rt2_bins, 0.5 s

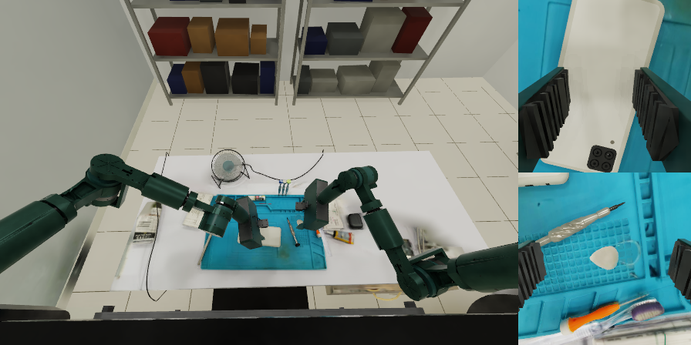R 373 -161 74, 5 26 -97, 99 -17 1, 80. L 319 -3 57, 3 -30 -95, -99 -13 1, 40. Base. Camera 61 -1 847, 56 0 -83, -1 -100 -1

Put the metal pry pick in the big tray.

0 128 128 128 128 128 128 0 118 132 127 122 129 125 128 128 128 128
